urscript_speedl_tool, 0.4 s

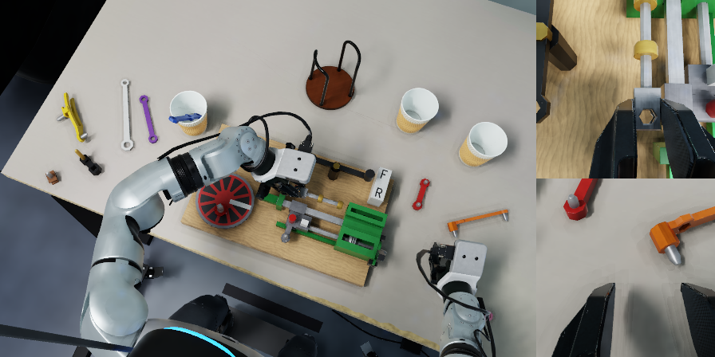R 332 919 181, 13 58 81, 99 0 -16, 37. L 56 866 280, 61 76 -21, -32 0 -95, 16. Camera 944, 0 94 33, 100 0 0

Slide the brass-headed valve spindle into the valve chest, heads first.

speedl(in_tool([0.011, -0.004, -0.002, 0.01, 0.03, -0.02]), a=5) # right
rq_move(138) # right
speedl(in_tool([0.000, 0.000, 0.000, 0.00, 0.00, 0.00]), a=5) # left
rq_move(255) # left
